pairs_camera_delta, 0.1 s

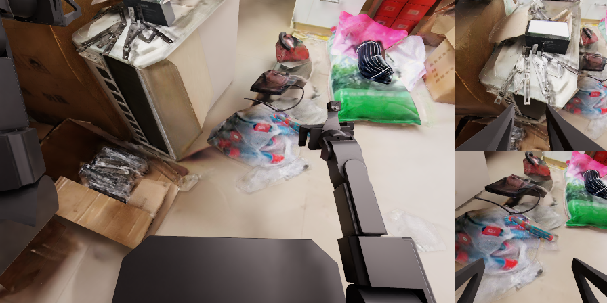R 286 -75 635, 8 -46 89, 99 -4 -11, 99. L -316 -280 396, 11 -41 90, 99 15 -5, 36. Base. Camera 888, 2 -50 -86

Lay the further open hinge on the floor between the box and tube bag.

L: position x=-2 y=+1 z=+4 rotation rx=-0.6 ry=-0.3 rz=-0.3 grip=+1 | base forward=+0 left=+0 turn_left=+0.0
